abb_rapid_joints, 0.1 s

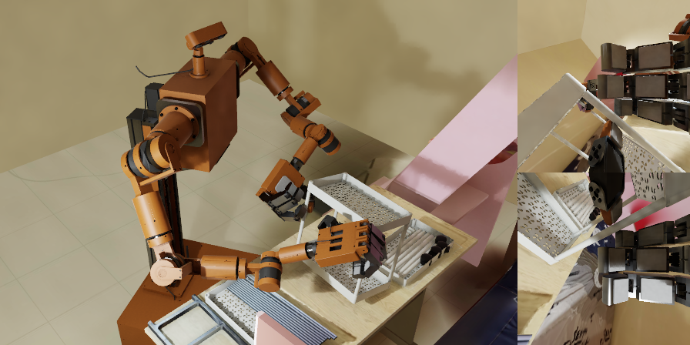R joints 123 -63 -116 -69 54 -27 -12, 690 -325 230, 35 35 -87, -72 69 -1, 0, tips -140 -60 122, -124 -85 115, -69 -79 89, -51 -105 79. L joints -136 -99 -42 65 -80 -79 -3, 457 -169 230, 86 -46 23, -50 -84 22, 0, tips -138 70 117, -120 91 113, -67 84 92, -46 108 81. Torso joints 607. Base. Head -23 52. Camera 726 -1573 1351, -24 79 -56, 95 30 0
T_ROB_R: MoveAbsJ [122.6,-63.2,-115.6,-69.5,54.1,-27.3,-11.9], vmax, fine, tool0;
T_ROB_R: g_MoveTo 0.0;
T_ROB_R: Set_thumb [-139.5,-60.1,121.9];
T_ROB_R: Set_index [-124.5,-84.6,115.4];
T_ROB_R: Set_middle [-69.2,-78.6,88.6];
T_ROB_R: Set_ring [-51.1,-105.5,78.6];
T_ROB_L: MoveAbsJ [-136.1,-98.8,-42.2,65.2,-79.9,-79.1,-3.0], vmax, fine, tool0;
T_ROB_L: g_MoveTo 0.0;
T_ROB_L: Set_thumb [-138.4,69.6,117.2];
T_ROB_L: Set_index [-120.0,91.0,113.2];
T_ROB_L: Set_middle [-67.0,84.1,91.8];
T_ROB_L: Set_ring [-45.5,108.5,81.2];
Set_torso [607.1];
Set_base [0.0,0.0,0.0];
Set_head [-23.1,51.7];

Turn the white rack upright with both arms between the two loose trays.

T_ROB_R: MoveAbsJ [121.9,-61.7,-118.2,-66.5,53.6,-33.8,-6.0], vmax, fine, tool0;
T_ROB_R: Set_thumb [-139.9,-60.2,121.6];
T_ROB_R: Set_index [-124.5,-84.7,115.9];
T_ROB_R: Set_middle [-69.2,-78.5,88.5];
T_ROB_R: Set_ring [-51.0,-105.3,78.2];
T_ROB_L: MoveAbsJ [-137.1,-101.0,-40.0,63.6,-76.8,-78.4,-4.6], vmax, fine, tool0;
T_ROB_L: Set_thumb [-138.7,69.2,117.5];
T_ROB_L: Set_index [-120.0,91.1,113.3];
T_ROB_L: Set_middle [-66.8,83.9,91.3];
T_ROB_L: Set_ring [-45.4,108.2,80.8];
